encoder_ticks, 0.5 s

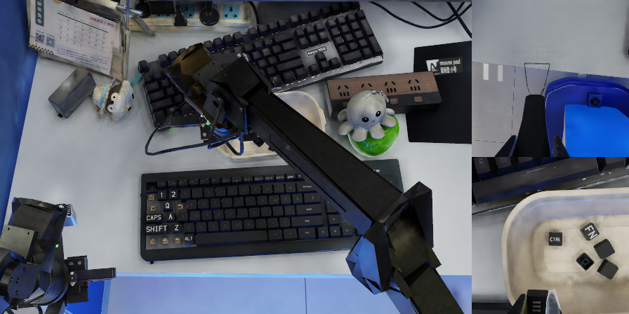R joints 42 143 141 -70 14 37, 433 37 85, 34 1 -94, 5 -100 0, 14. L joints -13 59 42 -59 -5 -17, 187 270 85, 19 2 -98, 7 -100 -1, 24. Camera 4 4 878, 43 3 -90, 0 -100 -3
2525,3671,3651,1252,2206,2472,14,1896,2724,2521,1375,1997,1856,24

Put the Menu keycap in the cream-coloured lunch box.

2493,3715,3629,1310,2191,2438,11,1896,2724,2521,1375,1997,1856,0
